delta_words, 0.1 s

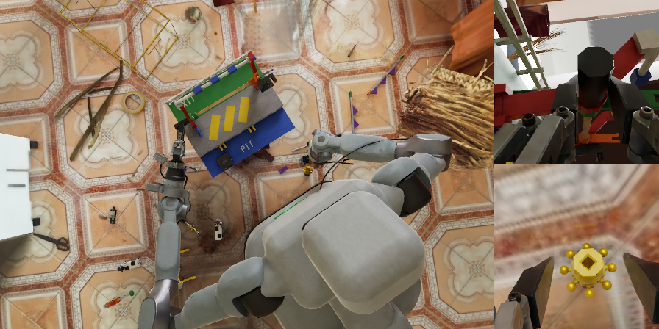R 283 1502 68, -2 97 -26, 100 0 -8, 57. L -223 1116 194, 14 -11 98, 8 -99 -12, 22. Camera 1533, 0 100 5, 100 0 0

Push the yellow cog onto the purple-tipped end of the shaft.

R left 1 down 1 near 3 tipaway 0 close 1 L right 0 tipaway 0 close 22
